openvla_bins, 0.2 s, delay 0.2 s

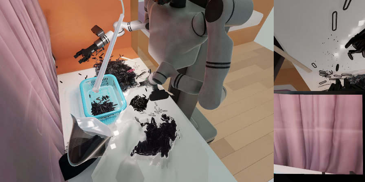R -361 -200 990, -75 63 -20, -62 -57 54, 62. L 47 -40 970, -17 9 98, -97 16 -18, 13. Camera 707, 1 -70 -72

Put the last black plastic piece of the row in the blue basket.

128 128 128 128 128 128 255 128 129 128 128 128 128 50
